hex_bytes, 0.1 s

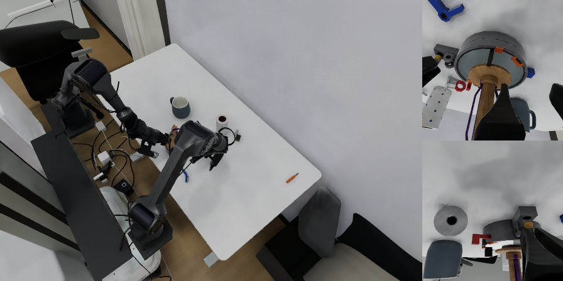R -77 1052 626, -53 78 33, -52 1 -85, 8. L -218 1012 668, 26 88 40, -92 10 38, 51. Camera 1095, 0 84 55, 100 0 0

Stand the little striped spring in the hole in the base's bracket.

80C805810800800800FFF8008008008008008007BC
